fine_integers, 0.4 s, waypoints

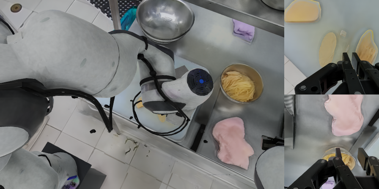R 375 -279 244, 33 13 -93, -34 94 0, 34. L 393 14 65, 5 11 -99, 77 -64 -3, 11. Camera 127 11 876, 31 15 -94, 44 -90 0
37492,-27936,24392,-4850,27411,959,3393,39349,1358,6544,-27748,-12976,-1442,1111

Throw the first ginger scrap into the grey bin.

37521,-27932,24409,-4849,27406,954,3447,38867,1957,6840,-30247,-7971,-427,1070
